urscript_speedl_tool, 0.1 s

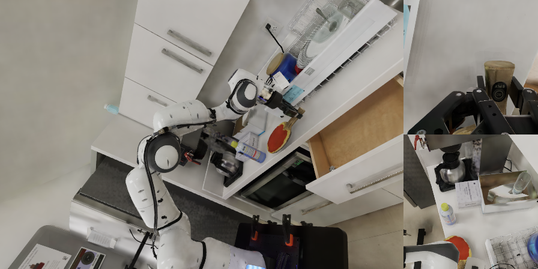R -1 484 849, -2 100 1, -23 1 -97, 34. Camera 542, -31 16 94, 46 89 0

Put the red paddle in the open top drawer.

speedl(in_tool([0.021, 0.107, -0.020, -0.14, 0.03, 0.21]), a=5)
rq_move(255)
